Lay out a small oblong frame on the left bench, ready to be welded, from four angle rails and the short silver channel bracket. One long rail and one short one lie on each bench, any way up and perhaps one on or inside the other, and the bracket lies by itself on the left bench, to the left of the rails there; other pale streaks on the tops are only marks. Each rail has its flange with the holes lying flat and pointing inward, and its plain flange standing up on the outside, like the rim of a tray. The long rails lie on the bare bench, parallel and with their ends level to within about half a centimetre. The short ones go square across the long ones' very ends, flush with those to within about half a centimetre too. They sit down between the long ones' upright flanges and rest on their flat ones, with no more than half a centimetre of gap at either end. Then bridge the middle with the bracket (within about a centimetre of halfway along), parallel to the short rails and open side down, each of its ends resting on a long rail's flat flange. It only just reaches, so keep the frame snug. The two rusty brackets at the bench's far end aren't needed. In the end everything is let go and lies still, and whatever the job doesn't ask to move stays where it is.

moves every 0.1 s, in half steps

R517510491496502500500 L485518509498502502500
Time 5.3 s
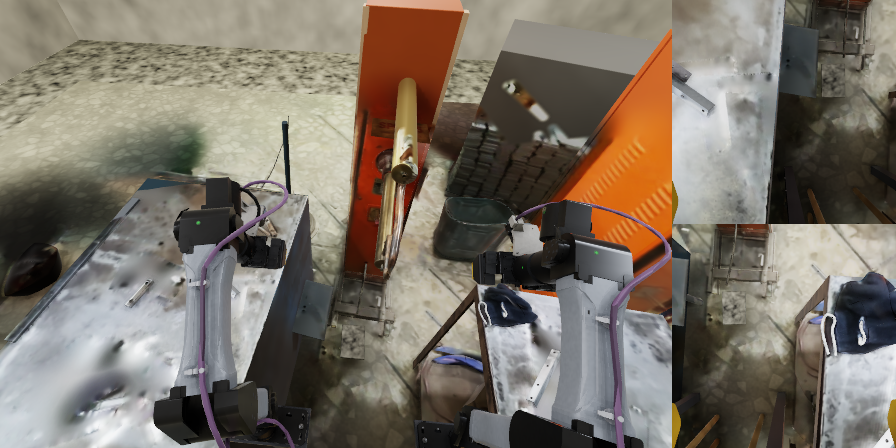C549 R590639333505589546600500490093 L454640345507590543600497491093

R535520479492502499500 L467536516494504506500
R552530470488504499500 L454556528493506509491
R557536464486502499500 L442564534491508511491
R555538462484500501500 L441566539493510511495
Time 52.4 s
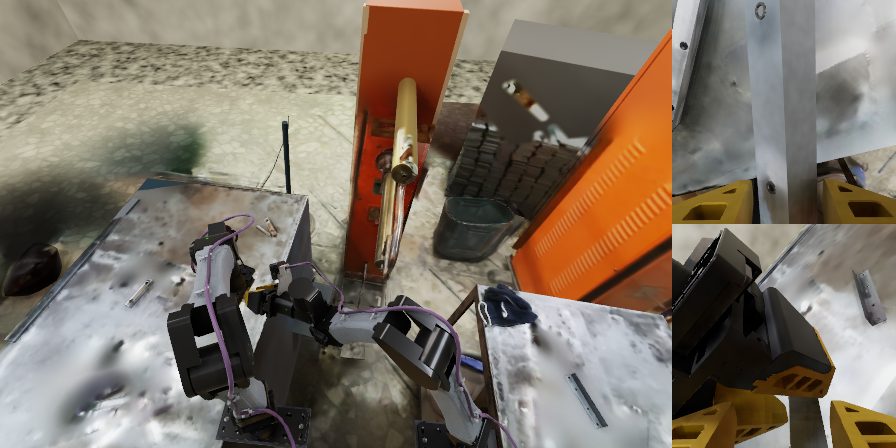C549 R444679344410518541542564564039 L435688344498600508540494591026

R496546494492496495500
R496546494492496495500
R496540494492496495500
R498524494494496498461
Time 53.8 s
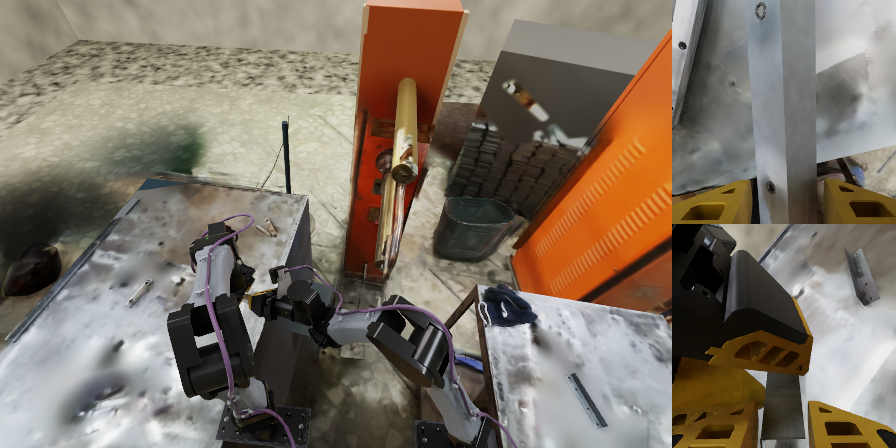C549 R443684344410522538543565562019 L435689345498600508540493592036

L500500500500500500518
hold
R500496502
R500496502
R500496502 L502476498
R500496502 L502452496
R500496502541492485490 L478438504502498500493
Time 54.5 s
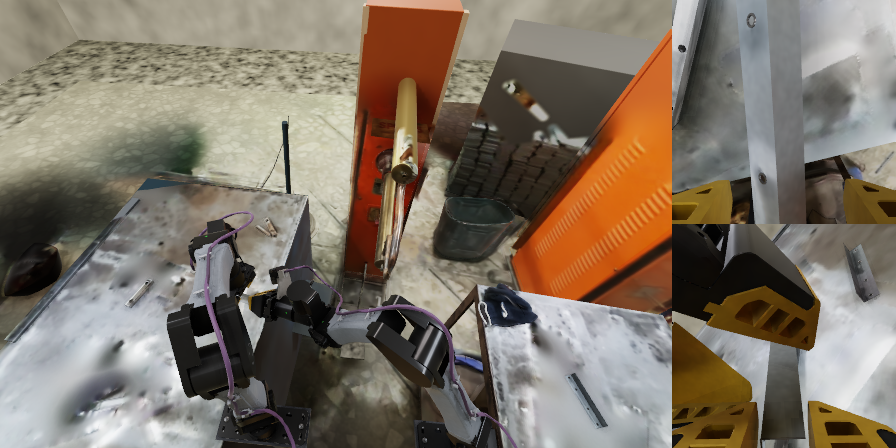C549 R443685343410522538543565563019 L435685346498599510540492591044

R500496502574484472490 L460438505502496498493
R500496502580482470490 L460456497
R500496500576484470490 L455484491494496494488
R500496500566486475490 L463504491491498493488
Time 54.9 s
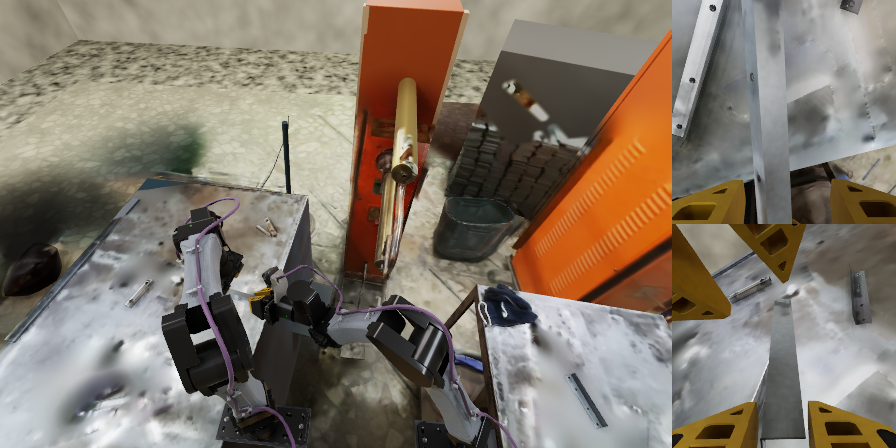C549 R443685343410522538544536582019 L428679349497599513538489592030

R500496502558488478490 L465506495493498492494
R500496502551490482490 L470504498
R500496500543490485490 L474498500500500496500
R500496500537492487490 L478498498
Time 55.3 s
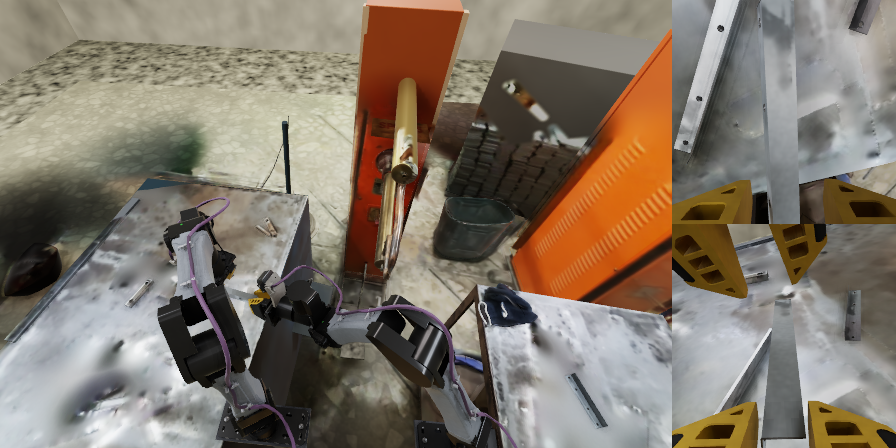C549 R443685343410522538541513590019 L424680350498599512537490592027

R500496500531494490490 L480498498
R500494500529494490490 L478498502500498496500
R500496500527494490490 L478498504
R500496500525494492490 L478498502
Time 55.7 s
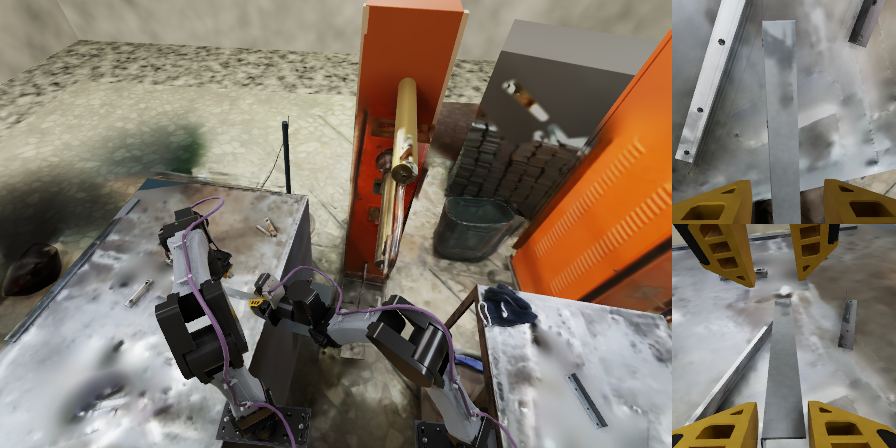C549 R443685343410522538539501592019 L421681351499599512537489592027

R500496500562486477490 L484498497
R500496500597480463490 L490496495
R500496500629472450490 L494496494
R500496500644470443490 L494494496
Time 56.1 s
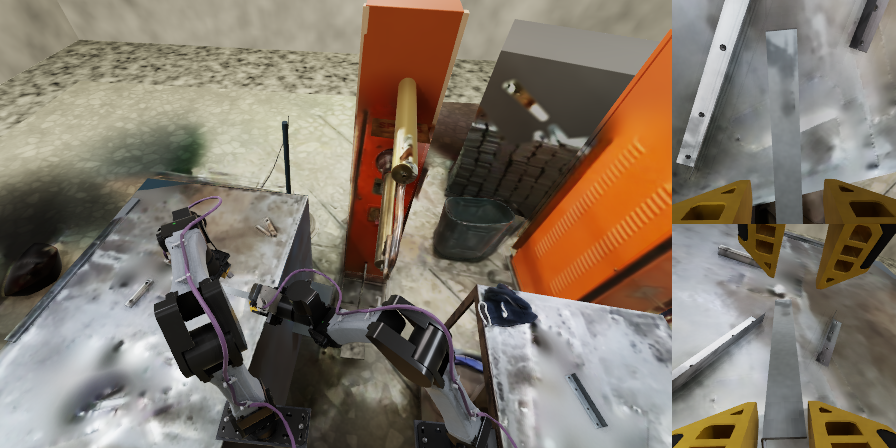C549 R443685343410522538526458587019 L420681351499599512537489592027

R500496500652468441490 L494494494
R500496500656466438490 L494494494
R500494500656466438490 L495498492
R500496500658466438490 L500500494
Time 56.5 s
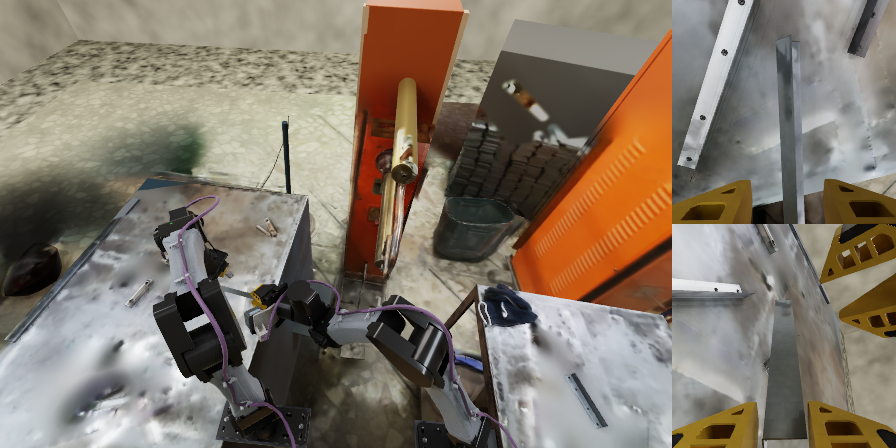C549 R443685343410522537493408538019 L419680351499599513536488592027

R500496500615476455490 L502500494
R500496500574484472490
R500496500539492487490
R500496500521496492490
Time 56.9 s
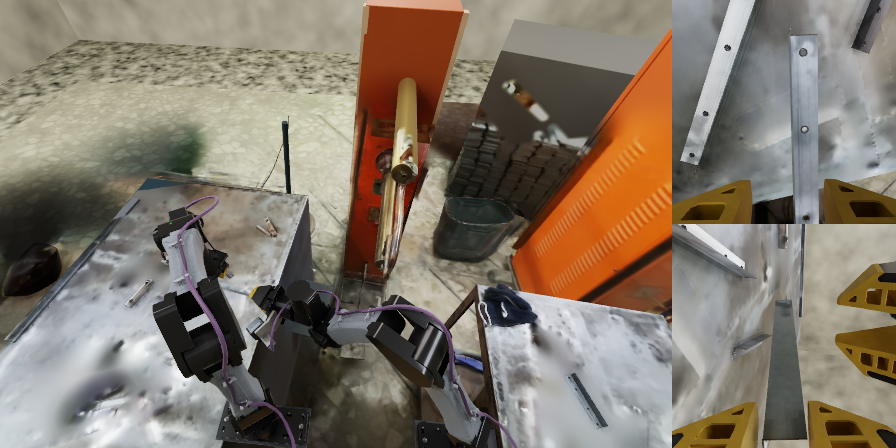C549 R443685343410522537477403502019 L420680351500599512536489593027

R500496500512498497490
R500496500508498499490
hold
hold
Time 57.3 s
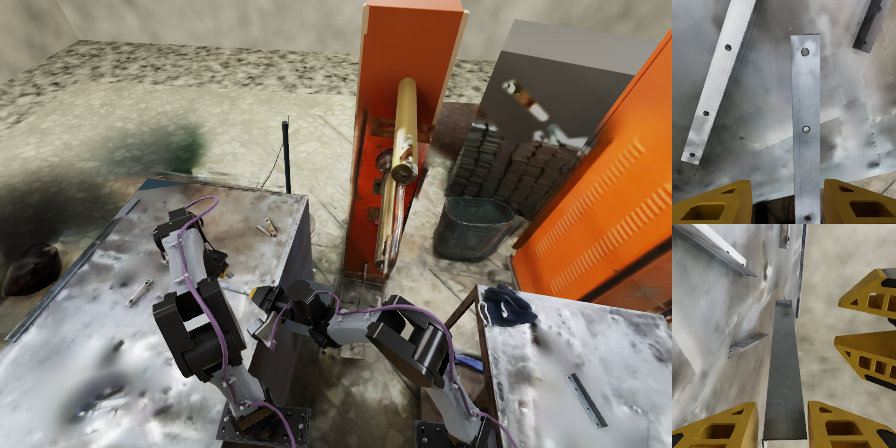C549 R443685343410522537475403497019 L420680350500599512536489593027

hold
hold
hold
hold
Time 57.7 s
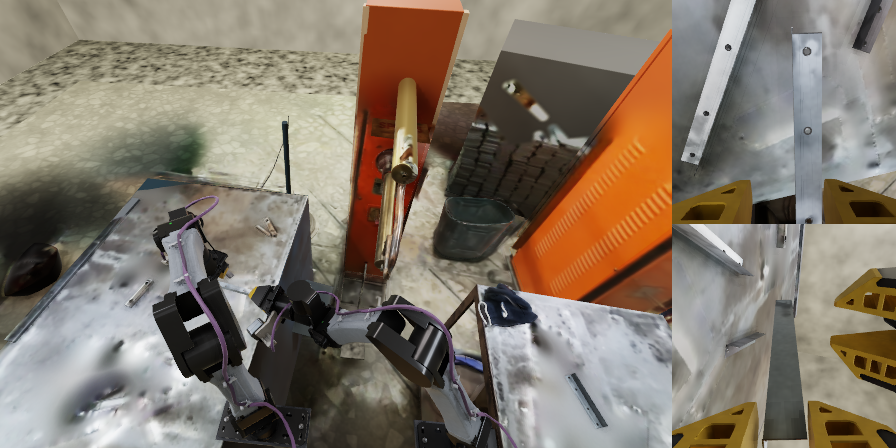C549 R443685344410521537476403496019 L420680350500599512536489593027

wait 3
R502504498
L497514508504498500500
R502504500 L493528517506496500500
R502504500 L493528517506496500500
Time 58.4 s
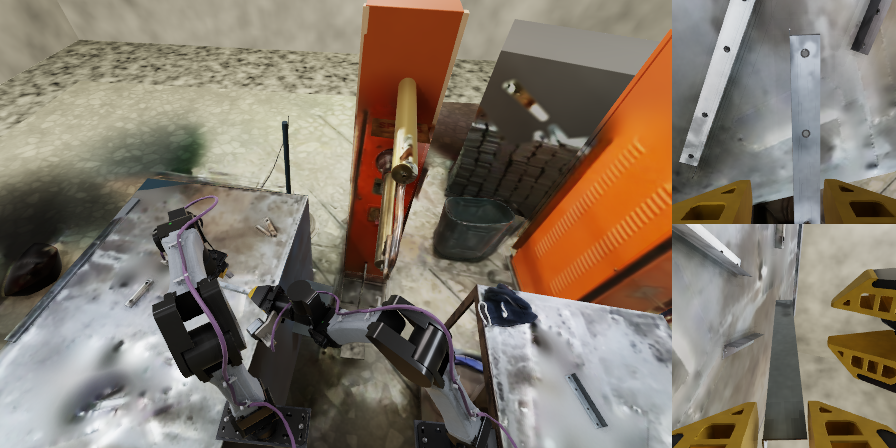C549 R443684343409521537476403496019 L419681351500599513536488593027

R502504500 L495538516506496500500
L497542514506496500500
L497540512504494500500
L497538510504494500500
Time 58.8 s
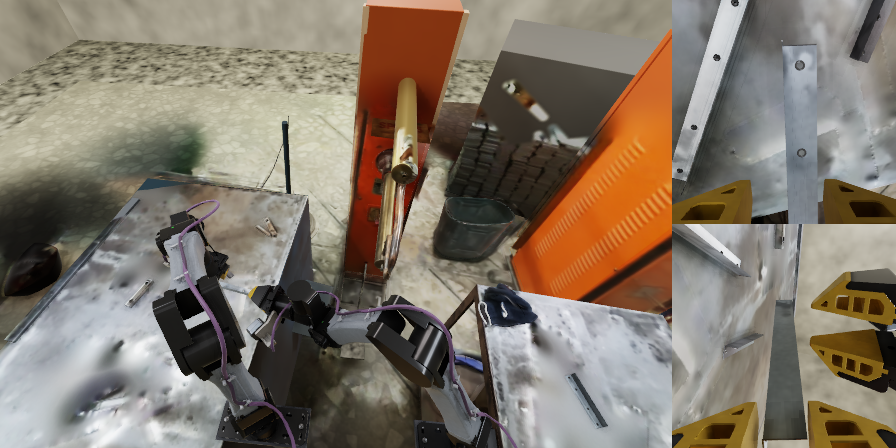C549 R443684343409521537476403496019 L419685352500599514536487592027

R502504500 L499536510502494500500
R502504500 L500536506
R502504500 L502534504
L504534502500496498500
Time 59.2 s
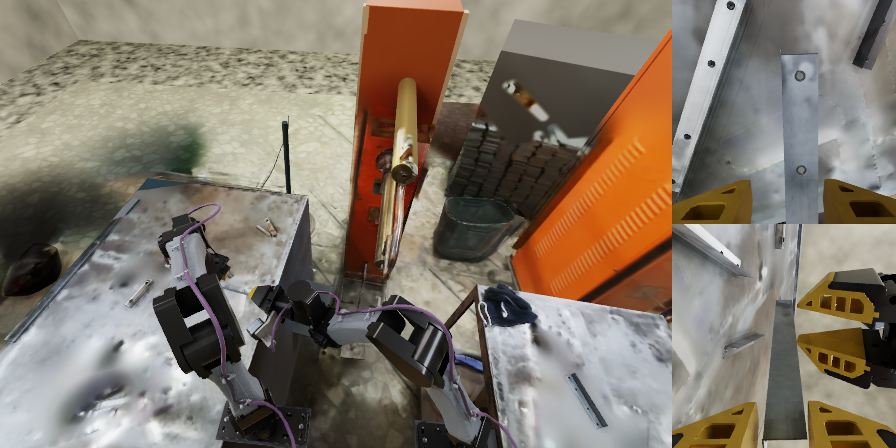C549 R443684343409521537477403497019 L419687353500599514535487593027

L504530502
L504526504
L504524502
L504520502
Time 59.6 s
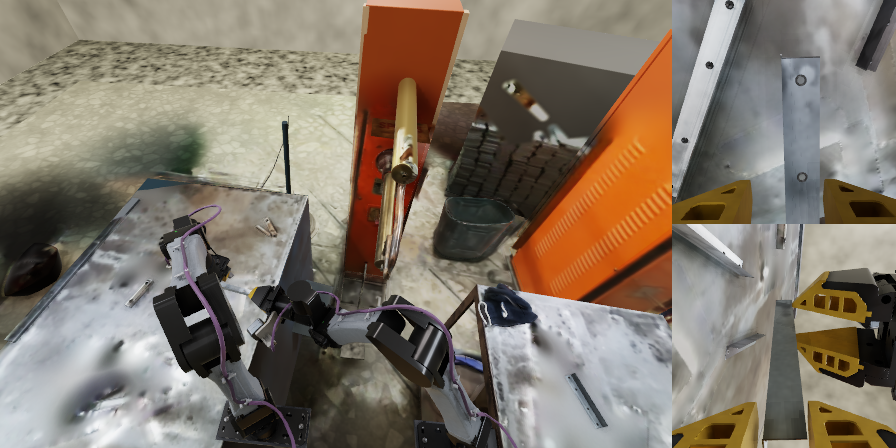C549 R443685343409521537476403497019 L419689353500599514535487593027

L504520502
L504518502
L504518502
L504516500
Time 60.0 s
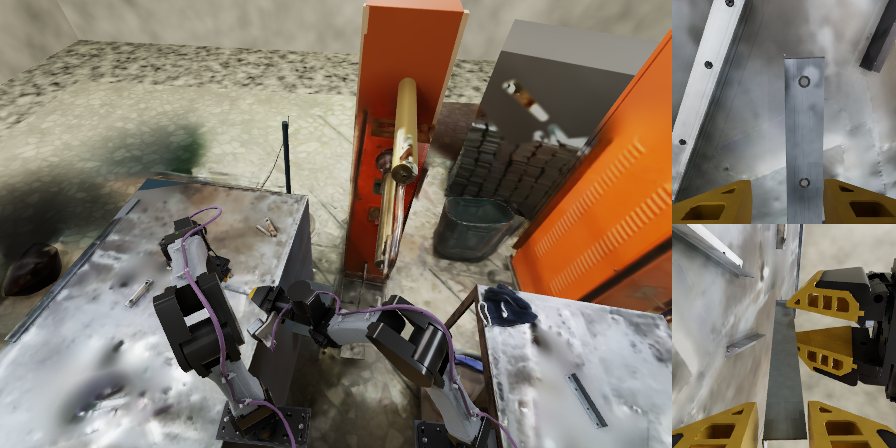C549 R443685343409521537476403497019 L419690353501599514534487593027

L502510502500498498473
L502504502502500500473
L502500502500500500490
hold
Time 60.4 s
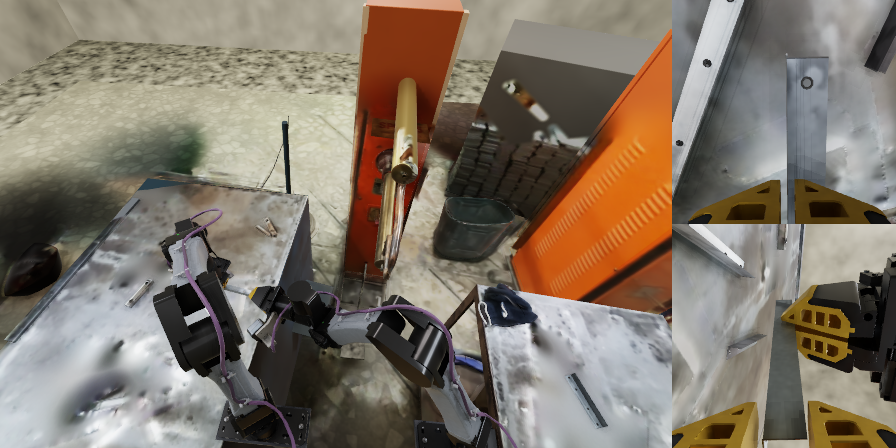C549 R443685343409521537476403497019 L419692353501599513533487593002

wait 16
R498498500500500500522
R498498502500502500522
R498498502500502500519
R500500502 L498498502
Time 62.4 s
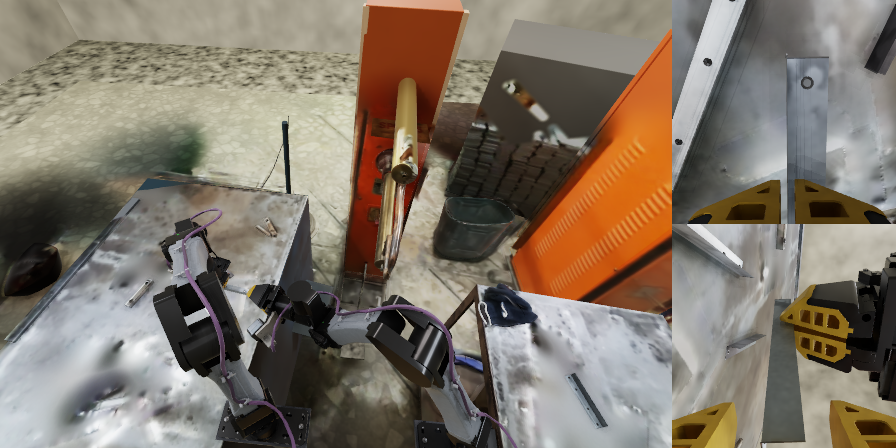C549 R443685343409521537476403497039 L419691353501599514532487594002

hold
hold
R523494490
R547490480
R574492474498506496500 L487502491500506502499
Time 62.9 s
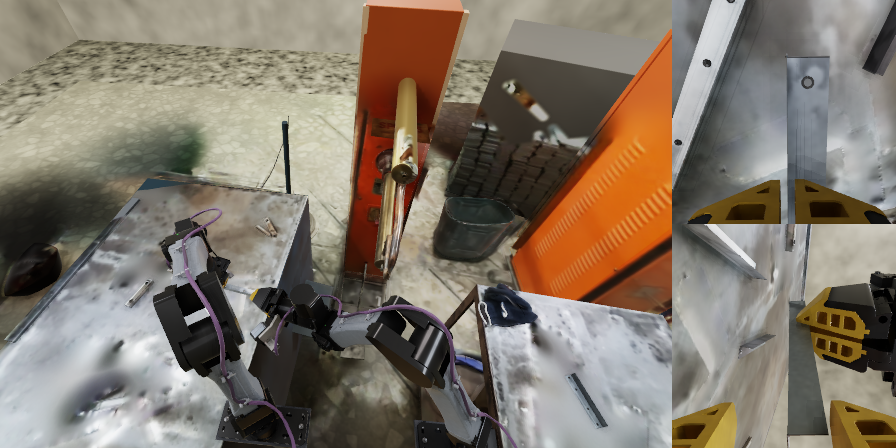C549 R446688341410523536475403498039 L419691353501599514532487594002

R590474475498512498500 L476502480500510506499
R591472483496516496500 L470502474500514506499
R592474499494524496500 L455504459501518510499
R595478511494532496500 L446506446501522512499
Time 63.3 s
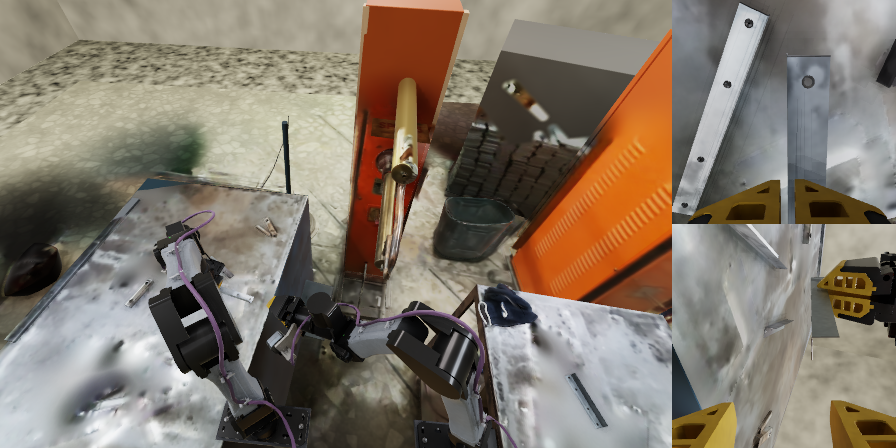C549 R459688336413528541471404503040 L414692350500599514537487592002

R597488513491534493500 L445508440501524514499
R601498510487536491500 L441502436501528518499
R605506510485538489500 L437494439504532522499
R603512508485538487500 L437492441504532522499
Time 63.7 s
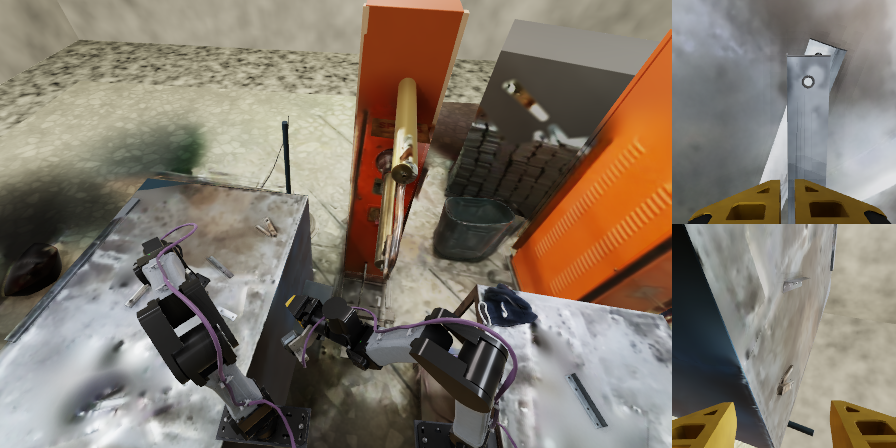C549 R471688337421533552469406512040 L404694341497599514547489588002

R607516508483538485500 L435496437502534522499
R611518506481540485500 L435498437500534522499
R611518506481538485500 L439500438500534522499
R613520504481540485500 L441500440500532522499
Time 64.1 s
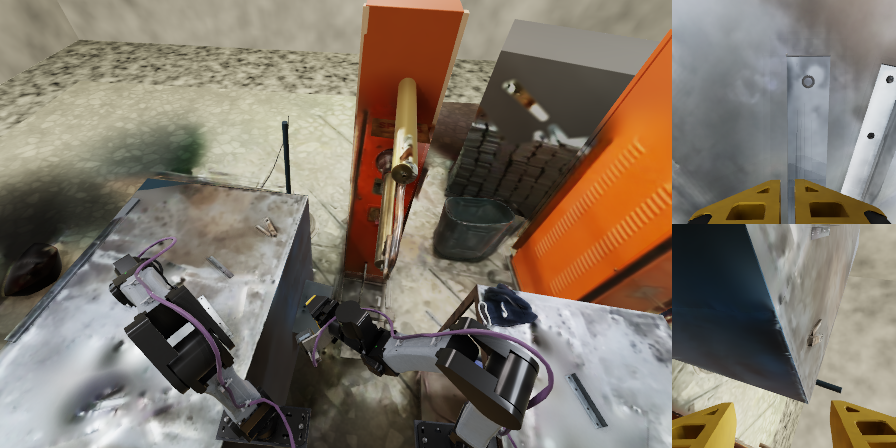C549 R485689337432540562468408524040 L394695332493599516558491581002

R614522501479540486500 L444500444500532522499
R614526499479538486500 L448500450502530522499
R616526497477538488500 L465516464501524518499
R618526495477538486500 L482532477501518514499
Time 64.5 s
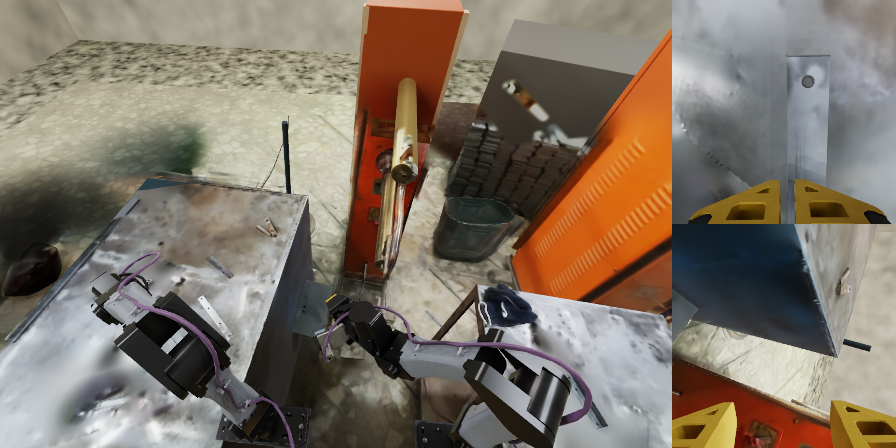C549 R498690338445548569470412537040 L387697325488598517566495575002

R616528493477538486500 L493540488501514510499
R618528491475538486500 L494528494501508508499
R620530489475538486500 L492516495501504508499
R617532485475536486500 L494510494500502506499
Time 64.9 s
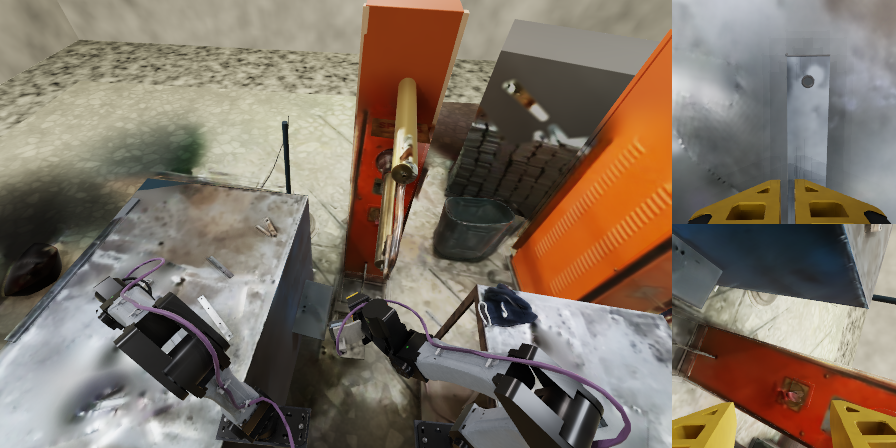C549 R513691339459555573475416549040 L386700325486597518570497572002

R619532481473536488493 L499512490
R619532479473536488493 L503512490
R615532477473536488495 L503514488
R614532473471536488500 L503508490
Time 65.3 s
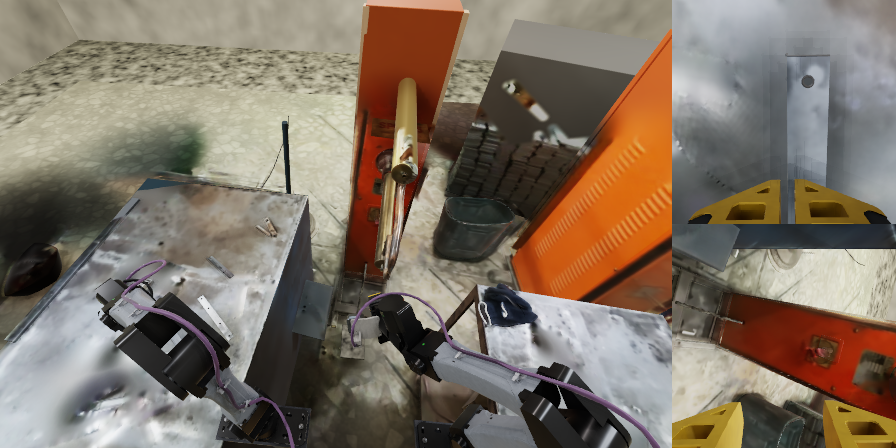C549 R527692340472562574483421560033 L386701325486597518570497571002

R616534471469536488500 L500502494
R614532469471534488500
R612528468471534488500
R610526466469534490500
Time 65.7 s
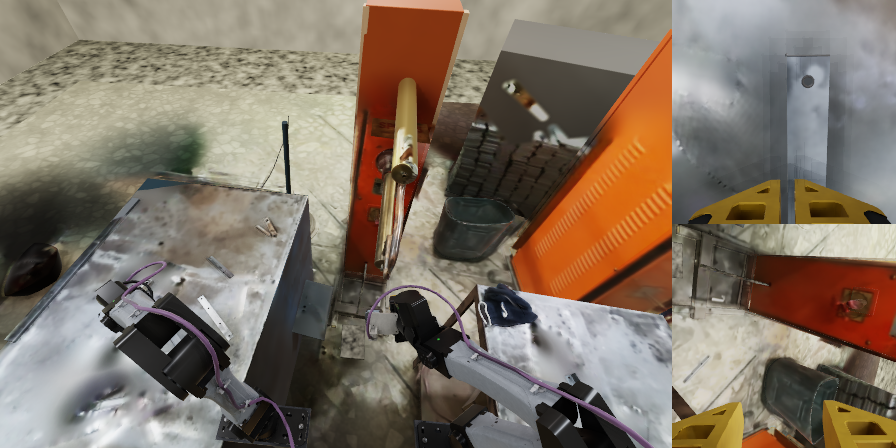C549 R542694339487570570493429570033 L386702324485597518570497571002

R602522466471532490500
R600516466471532492500
R596508469474530496500
R590500473476528498500
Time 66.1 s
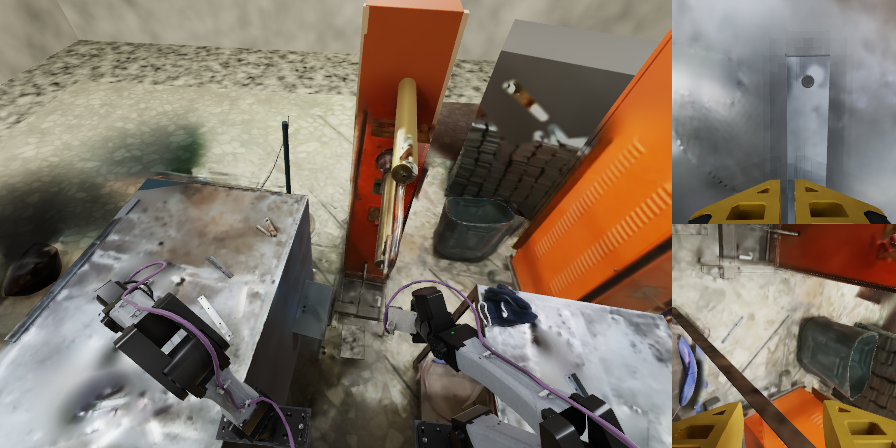C549 R558697337503578563505437578033 L386702324485597518570498571002

R588498471476528498500
R584498468474528500500
R576500466474524500500
R578502464472526500500
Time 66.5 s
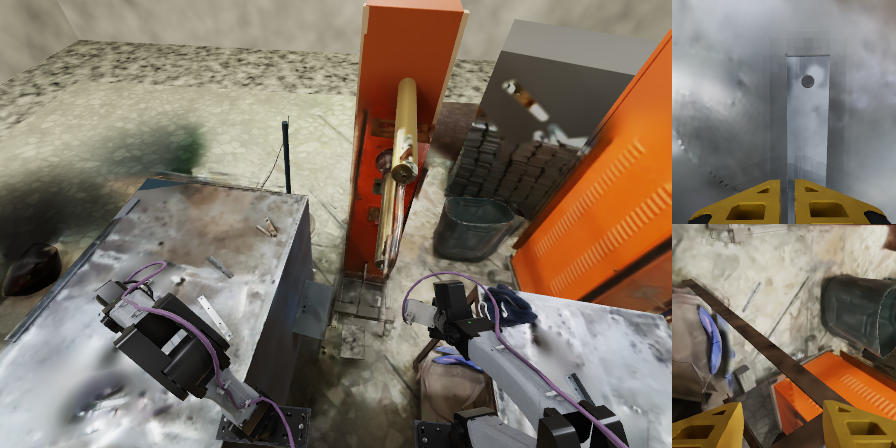C549 R572696337514582556519443580033 L386702324485597518570498571002

R577506460468526500500
R571510461468522502500
R573512456468524502500
R575512452466524503500
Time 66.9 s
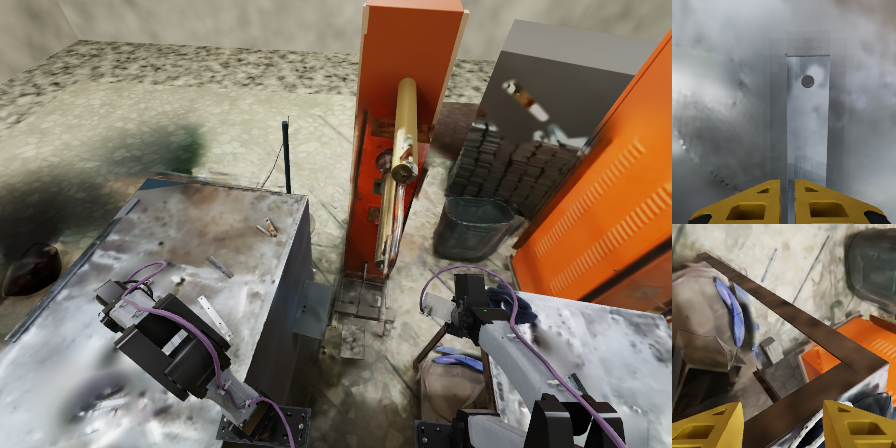C549 R585696335523587545534450580033 L386701324485597518570498571002

R565508453468520502500
R567506453468522504500
R568506449466524505500
R560508449468522504500
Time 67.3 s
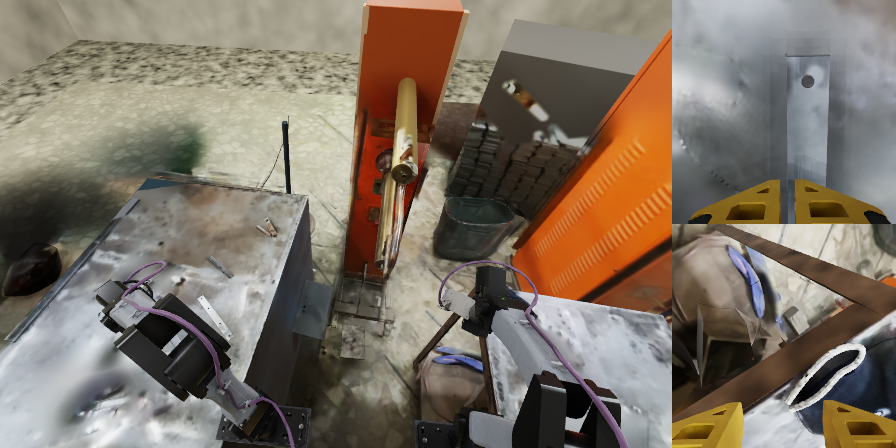C549 R598696333528590532548458577033 L386701324485597518570498571002

R560508447466522507500
R564506441464524507500
R556504446466522507500
R560504439466524507500
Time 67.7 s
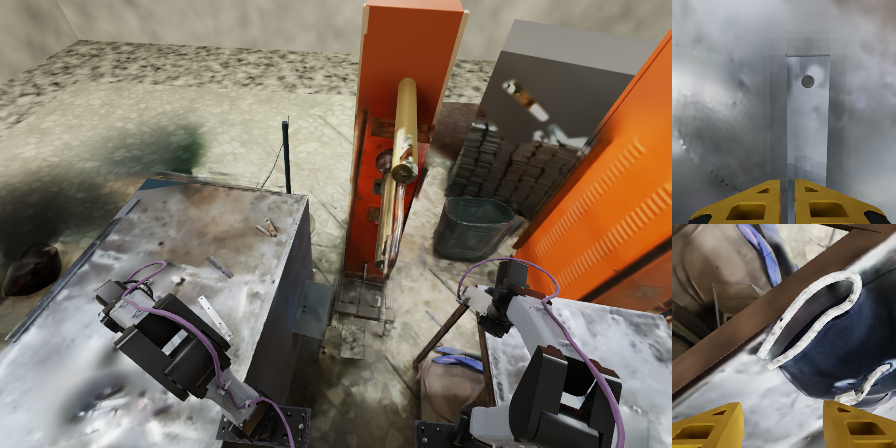C549 R609696331530593520560465572033 L386701324485597518570498571002

R561504433464526507500
R553504436464524507500
R555502432464528507500
R555502428463530509500
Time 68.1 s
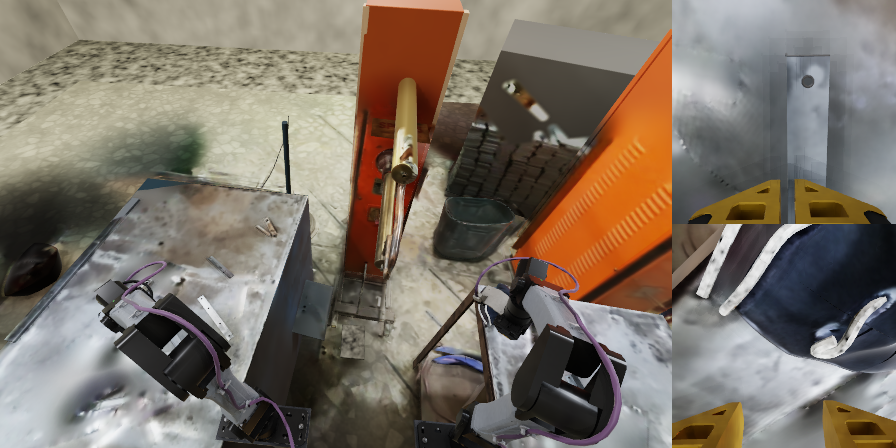C549 R621696327531595507570472565033 L386701324485597518570498571002

R545500428467528509500
R548500424465532511500
R546500420463534513500
R539500427467530513500
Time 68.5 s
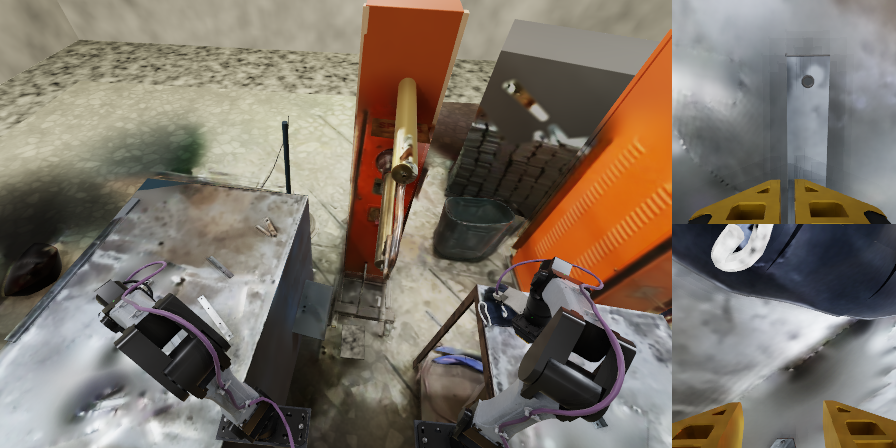C549 R633697323530595494581478554033 L386701324485597518570498571002

R538500419465532515500
R535500411463534517500
R528498420465530517500
R526498416465532517500
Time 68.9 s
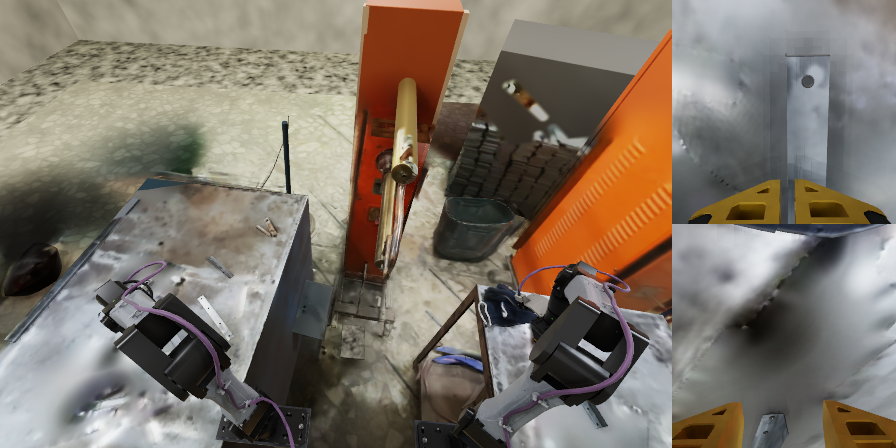C549 R643698317526595482590483541033 L386701324485597518570498571002

R518496414465530519500
R518494418467530520500
R503496428471522518500
R491494430471518520500
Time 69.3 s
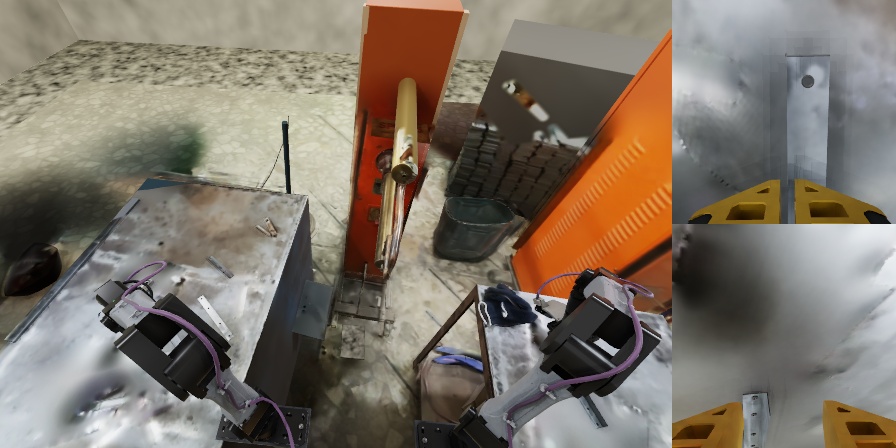C549 R651698311521594473595487529033 L386701324485597518570498571002

R485494437473514520500
R489492439473514520500
R489494439475514520500
R484492441475512520500
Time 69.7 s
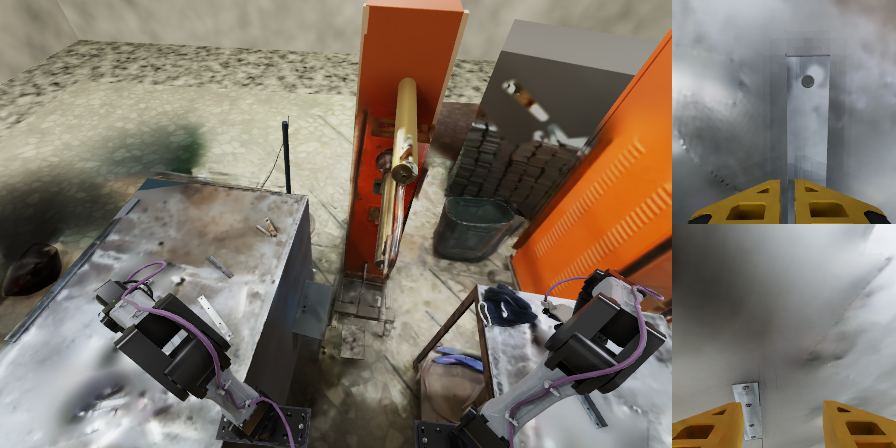C549 R654698309517593469597490523033 L386701324485597518570498571002

R482492445477510520500
R480492445477510520500
R482492445477510520500
R478492447477510520500
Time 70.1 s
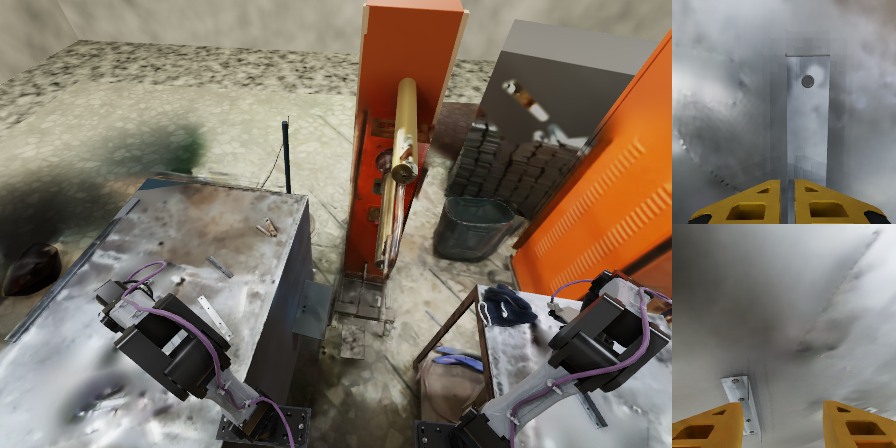C549 R656698307515593466598491518033 L386701324485597518570498571002

R474492452477506520500
R468492454479504520500
R467490456481502519500
R467490458481502517500
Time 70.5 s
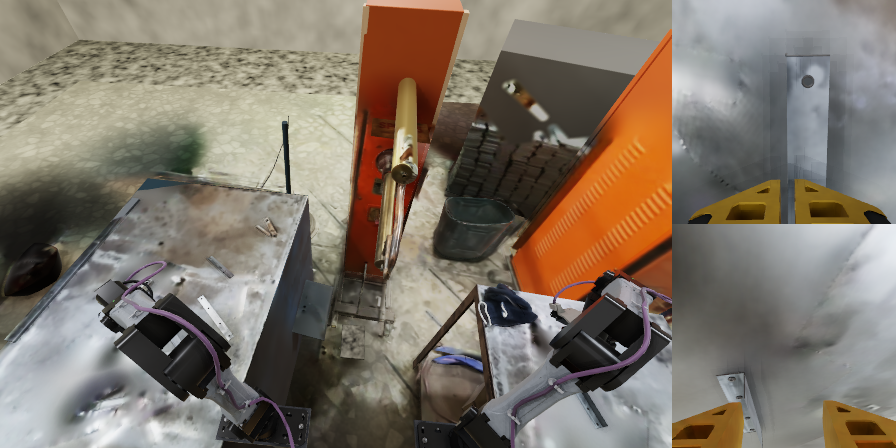C549 R657699306514592464598492516033 L386701324485597518570498571002

R467490458481500517500
R469492462483500517500
R472492468485500515500
R476494476489500513500
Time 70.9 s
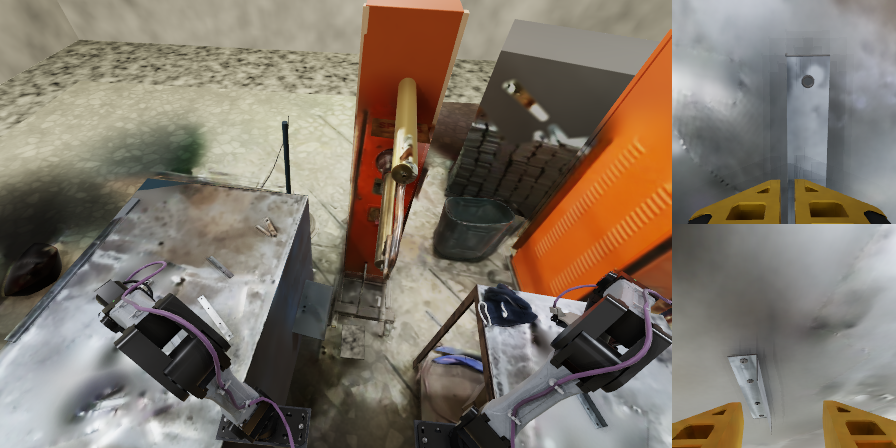C549 R655698302510591460599496516033 L386701324485597518570498571002

R481496483491498511500
R487498491495498508500
R492500497
hold
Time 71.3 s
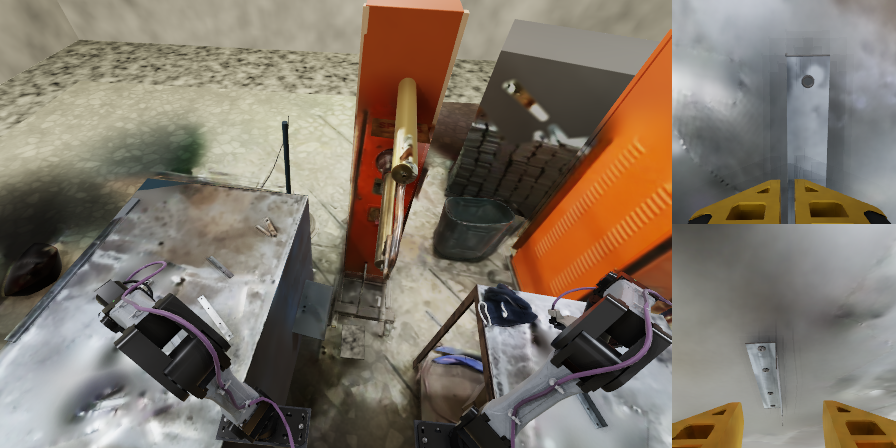C549 R653697301507590457599500516033 L386701324485597518570498571002

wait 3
L498506502
L496512502
L496514502
L494520502
L492524505502500502499
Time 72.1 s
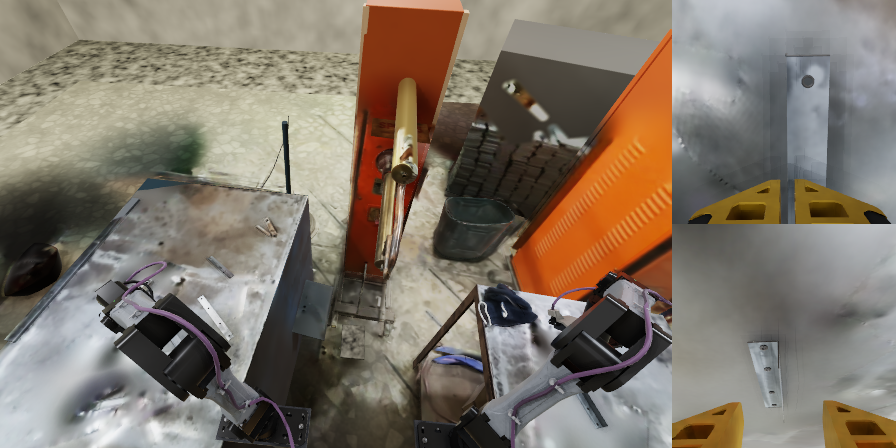C549 R653697301506590457599501516033 L386702324485597518570498571002

L490524505
L488528507
L486528507
L486528507
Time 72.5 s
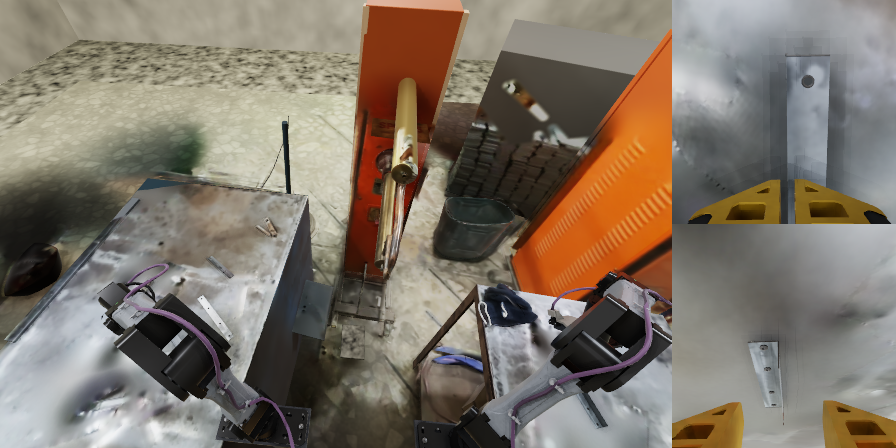C549 R653697301506590457599501516033 L386703324484597518570498571002

L490530505
L492534505500500498499
L494534502
L494530502
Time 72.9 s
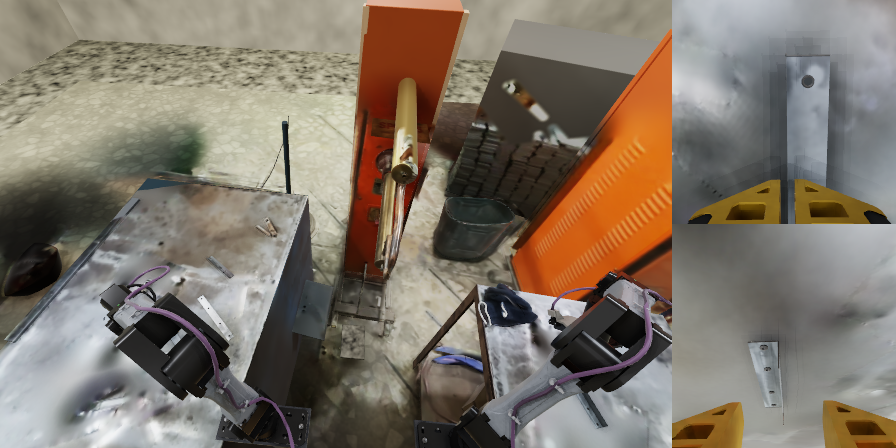C549 R653697301506590457599501516033 L386705324484597518570498571002

L494524504
L492520505
L492520505
L492520505
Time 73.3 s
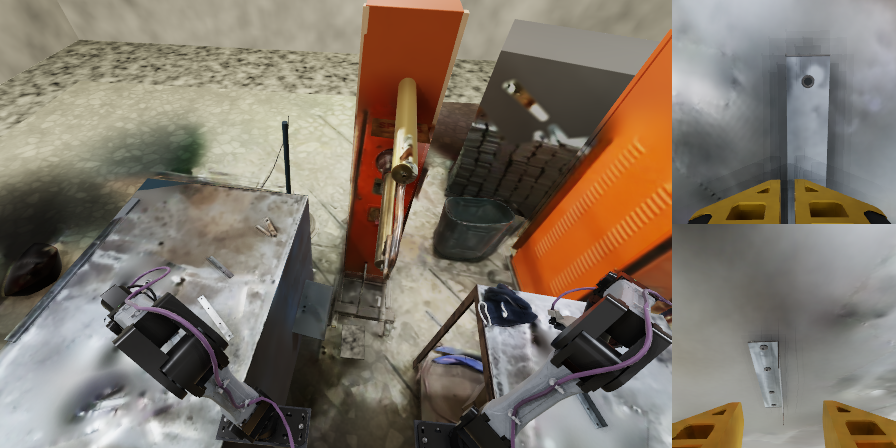C549 R653697301506590457599501516033 L386706324485597518570498571002

L494518504
L496510502
L496504502
hold
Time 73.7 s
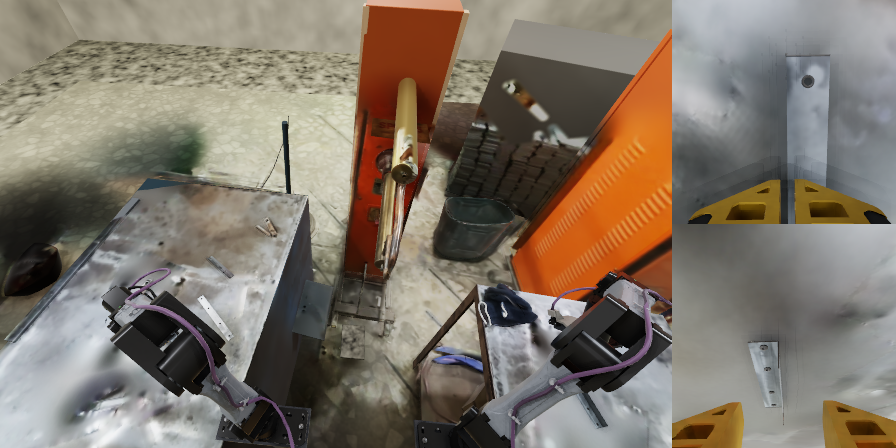C549 R653697301506590457599501516033 L385708324484597518570498571002

hold
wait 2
R504516494502500502500 L500500500498500500515
R507534487504500506500 L500500500498500500515
R505544482503500508500 L500500500500500500511
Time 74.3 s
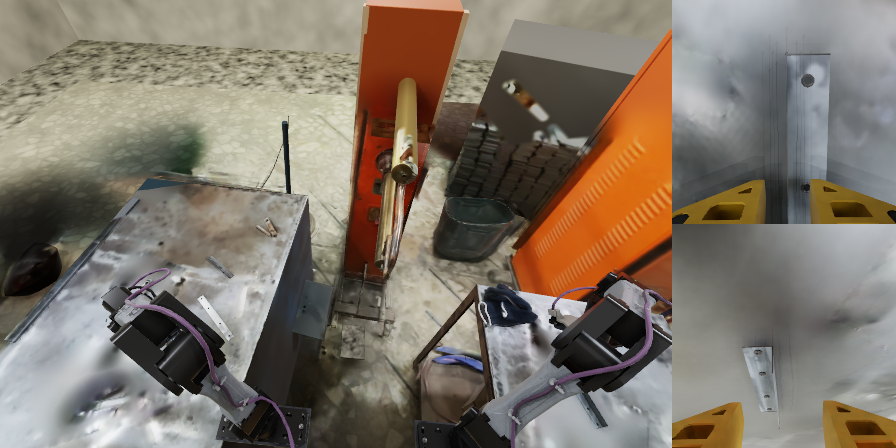C549 R654698301507591458599500517033 L385708324485597518570498571015

R500552474501500510500
R492548473499500510500 L500482500
R488538477499500508500 L500468500
R491528483498500506500 L500464500
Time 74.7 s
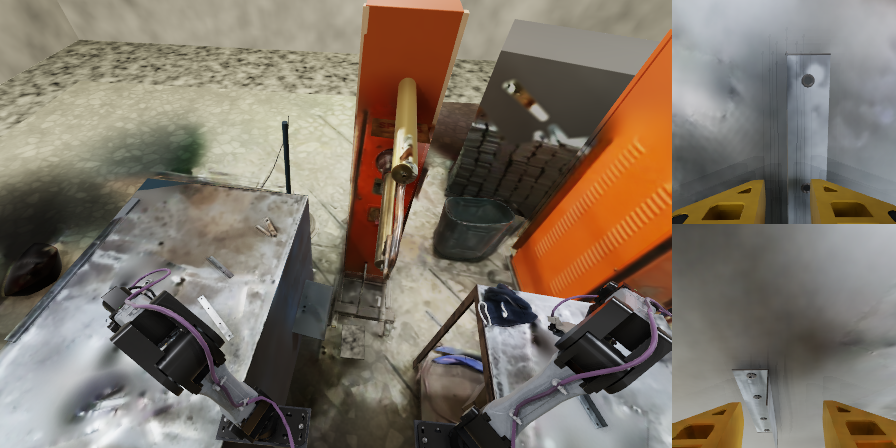C549 R654703299504591459598503517033 L385708324485597518570498571015

R491522485498500506500 L498454502
R491520485498502506500 L498450500
R489520483496502506500 L500448500
R487518483496502506500 L502448500
